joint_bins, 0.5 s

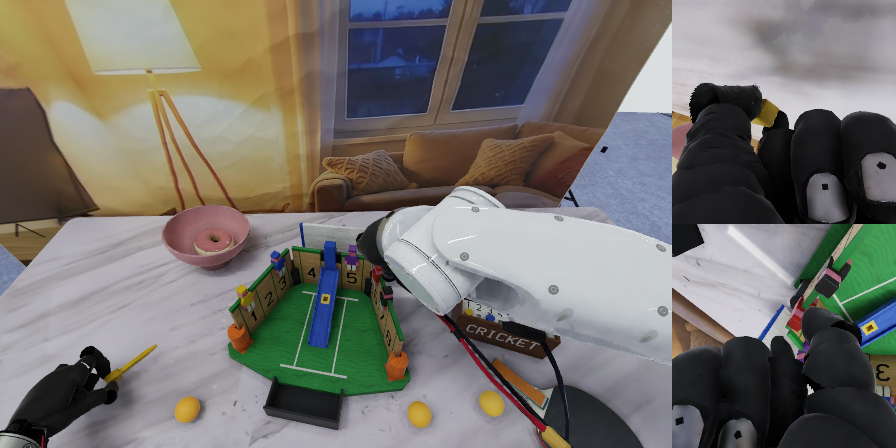R joints -24 -50 7 -108 -44 29 53, 492 -93 206, 1 -18 -98, -100 1 -1, 23, tips -54 -114 190, -44 -145 199, -50 -116 104, -25 -109 113, -14 -106 107. L joints 98 -13 -37 -100 -14 13 50, 367 402 50, 56 -46 -69, 66 75 3, 14, tips -16 125 205, -5 135 201, -23 116 122, -2 109 119, 11 106 111. Camera 164 -9 619, 72 1 -69, 0 -100 -2

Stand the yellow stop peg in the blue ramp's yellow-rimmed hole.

126 119 143 151 137 154 127 69 128 128 128 128 128 128 128 128 128 128 128 128 128 128 128 122 148 128 99 166 152 123 0 128 128 128 128 128 128 128 128 128 128 128 128 128 128 128
